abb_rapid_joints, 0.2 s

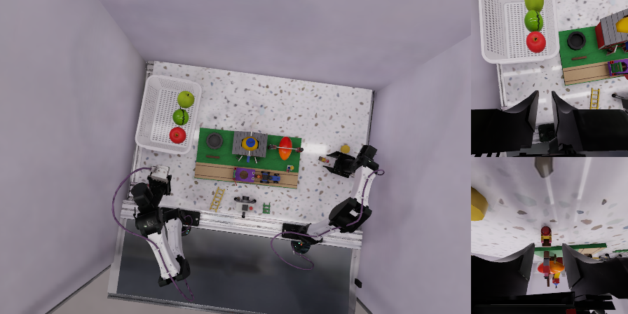R joints -25 119 86 -61 -18 75, 360 -377 39, 6 30 -95, -98 18 0, 50. L joints 25 47 61 -60 24 23, 205 338 238, 75 -9 -65, -12 -99 -1, 25. Camera 274 52 1429, 4 1 -100, 13 -99 -1
T_ROB_R: MoveAbsJ [-24.9,118.9,85.6,-61.5,-17.9,74.7], vmax, fine, tool0;
T_ROB_R: g_MoveTo 50.0;
T_ROB_L: MoveAbsJ [25.5,46.7,61.3,-60.4,23.9,22.6], vmax, fine, tool0;
T_ROB_L: g_MoveTo 25.5;

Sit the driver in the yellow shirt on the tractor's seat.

T_ROB_R: MoveAbsJ [-24.8,120.9,84.2,-57.7,-17.9,74.8], vmax, fine, tool0;
T_ROB_L: g_MoveTo 25.4;
